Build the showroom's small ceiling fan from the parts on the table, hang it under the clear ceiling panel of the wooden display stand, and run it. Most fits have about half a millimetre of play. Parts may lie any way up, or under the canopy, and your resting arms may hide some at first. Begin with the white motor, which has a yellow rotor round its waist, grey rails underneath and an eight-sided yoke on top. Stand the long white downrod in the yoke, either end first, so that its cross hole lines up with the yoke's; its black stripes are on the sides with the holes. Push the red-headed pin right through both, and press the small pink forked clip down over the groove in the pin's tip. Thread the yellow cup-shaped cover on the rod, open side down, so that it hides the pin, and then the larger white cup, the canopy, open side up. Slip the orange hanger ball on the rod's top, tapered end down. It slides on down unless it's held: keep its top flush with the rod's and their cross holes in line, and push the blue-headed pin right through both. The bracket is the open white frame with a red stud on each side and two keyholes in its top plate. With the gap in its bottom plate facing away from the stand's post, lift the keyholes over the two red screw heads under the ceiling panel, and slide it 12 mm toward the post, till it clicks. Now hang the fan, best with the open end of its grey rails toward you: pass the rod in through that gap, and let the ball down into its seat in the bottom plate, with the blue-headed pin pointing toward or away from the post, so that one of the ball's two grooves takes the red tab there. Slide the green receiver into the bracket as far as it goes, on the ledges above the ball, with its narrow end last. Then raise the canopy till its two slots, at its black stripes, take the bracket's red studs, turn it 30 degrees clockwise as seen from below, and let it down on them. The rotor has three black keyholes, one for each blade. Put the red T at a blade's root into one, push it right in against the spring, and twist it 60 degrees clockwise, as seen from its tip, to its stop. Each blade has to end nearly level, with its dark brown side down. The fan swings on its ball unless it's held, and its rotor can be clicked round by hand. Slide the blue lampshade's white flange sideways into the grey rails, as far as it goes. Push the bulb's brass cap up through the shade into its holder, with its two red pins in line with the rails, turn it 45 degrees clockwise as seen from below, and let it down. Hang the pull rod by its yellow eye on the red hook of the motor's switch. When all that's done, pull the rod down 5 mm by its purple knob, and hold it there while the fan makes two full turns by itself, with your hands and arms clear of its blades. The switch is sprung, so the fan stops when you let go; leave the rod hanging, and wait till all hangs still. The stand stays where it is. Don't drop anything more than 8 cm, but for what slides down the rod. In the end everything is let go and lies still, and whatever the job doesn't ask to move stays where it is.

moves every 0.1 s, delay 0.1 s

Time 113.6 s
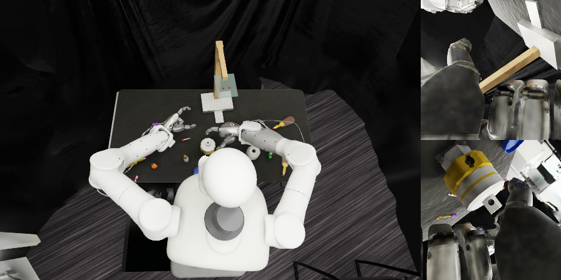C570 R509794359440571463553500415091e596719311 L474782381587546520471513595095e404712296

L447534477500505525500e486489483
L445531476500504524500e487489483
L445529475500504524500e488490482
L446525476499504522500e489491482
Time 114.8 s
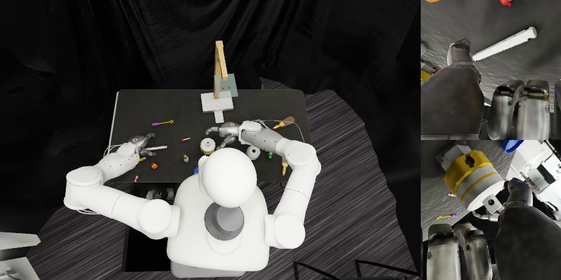C570 R509794359440571463553500415091e596719311 L419809353525596507483497599095e394703278

hold
hold
hold
hold
L501506500500500500460
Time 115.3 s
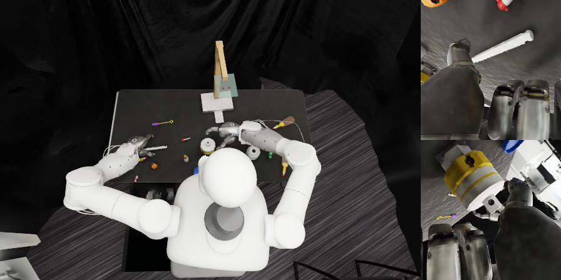C570 R509794359440571463553500415091e596719311 L418809352525597507484497599095e394703278

L501512500499500500460
L502514499499500500470
L502509499500500499484
L501508499
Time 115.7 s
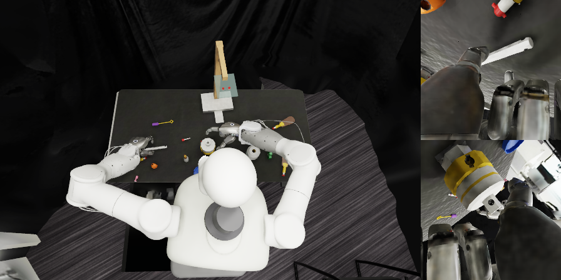C570 R509794359440571463553500415091e596719311 L419813352525597506483498599040e395705281

L501510500
L501508500
L501504499500500500491
L500503499500500500491
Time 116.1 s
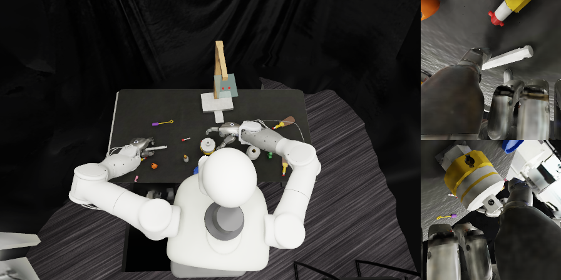C570 R509794359440571463553500415091e596719311 L419817352526596507483498599034e396707283

L500504500500500500488
L500503500500500500492
L501502500499500500482
L501501500499500500484
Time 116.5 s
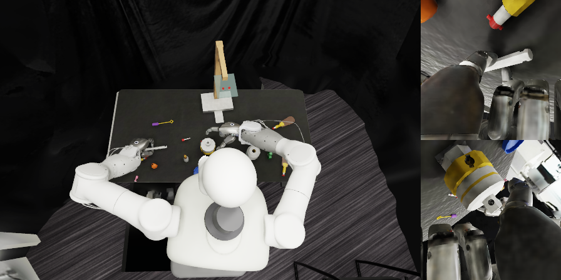C570 R509794359440571463553500415091e596719311 L419818352525596507483498599015e396707283

L500500499500500500493
L500500499500500500493
L500501500500500500493
L500495500
L500488499
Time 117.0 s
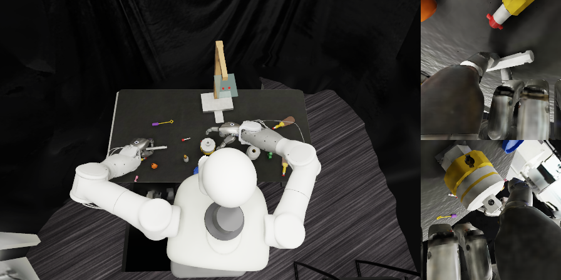C570 R509794359440571463553500415091e596719311 L419817352526596506483498599011e396707283

L499485501
L499486501
L499486501
L499487501
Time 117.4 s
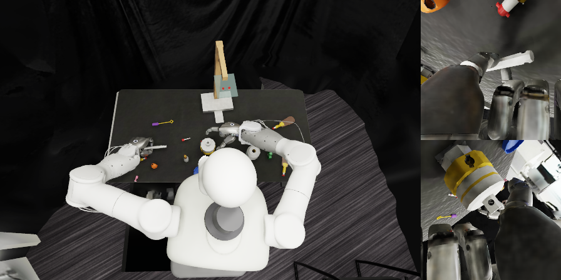C570 R509794359440571463553500415091e596719311 L419812352526596506483498599011e394704280

L499493501
L499498501
hold
hold
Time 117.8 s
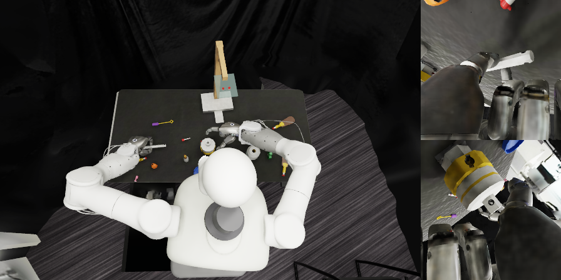C570 R509794359440571463553500415091e596719311 L419809352526596506483498599011e394703278

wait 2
L513496504502501497493e501501502
L547485514506504489493e503504507
L588469522510507479493e506509513
L617451521513508471493e509514517
L628434513514507465493e511518519
